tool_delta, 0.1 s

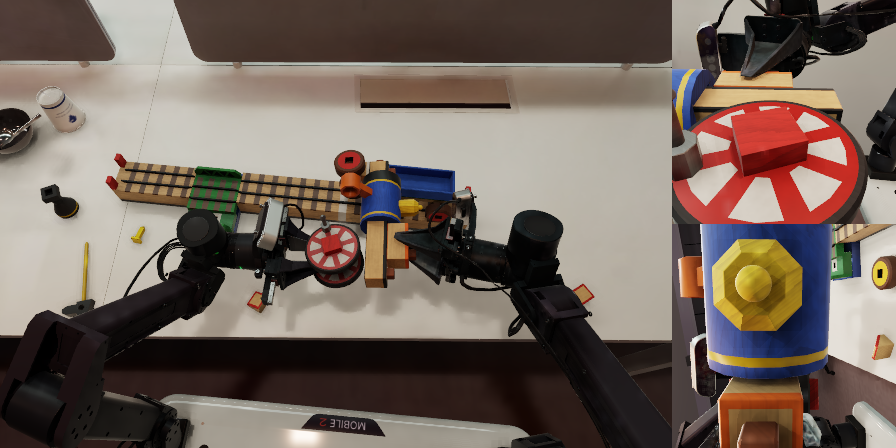R 101 637 274, -93 19 32, 15 98 -14, 31. L -22 658 263, 100 -4 -8, -8 -13 -99, 31. Camera 878, 0 90 44, 100 0 0

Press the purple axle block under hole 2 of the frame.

R500500500500500500469 L502499500500500500469
